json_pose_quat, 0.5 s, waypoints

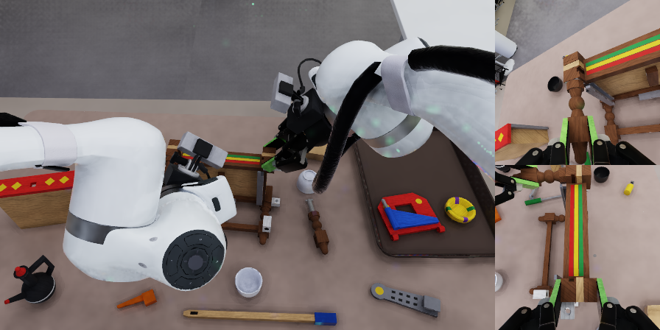R 506 -82 157, 5 64 -77, 100 -7 0, 45. L 432 118 156, 72 31 -62, -7 -86 -51, 25. Camera 12 -52 743, 63 2 -78, 3 -100 0
{"right": {"position": [0.506, -0.082, 0.157], "rotation": [0.232, -0.688, -0.641, -0.250], "gripper": 0.045}, "left": {"position": [0.432, 0.118, 0.156], "rotation": [0.229, -0.890, 0.133, -0.370], "gripper": 0.025}}

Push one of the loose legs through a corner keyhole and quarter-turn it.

{"right": {"rotation": [0.232, -0.688, -0.640, -0.250], "gripper": 0.005}, "left": {"position": [0.430, 0.121, 0.155], "rotation": [0.051, -0.923, 0.063, -0.377], "gripper": 0.000}}
